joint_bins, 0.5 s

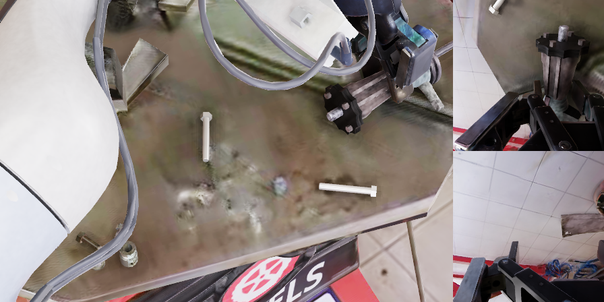R joints -1 -63 -9 -159 -5 126 -6, 351 -437 -99, 49 1 -87, 0 100 1, 88. L joints 15 20 -26 -59 -6 85 10, 642 268 33, 9 -27 -96, 35 91 -22, 40. Camera 13 55 810, 50 31 -81, 53 -85 1

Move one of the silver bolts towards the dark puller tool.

128 128 128 128 128 128 128 254 126 129 128 131 130 126 127 164
